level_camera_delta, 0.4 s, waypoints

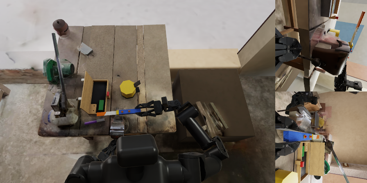R -7 1074 342, -98 19 -8, -8 0 100, 28. L -152 1251 181, 50 12 86, 85 -25 -46, 0. Camera 1265, 0 91 41, 100 0 0

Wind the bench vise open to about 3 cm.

R500499500500500500472 L558491499511503480500
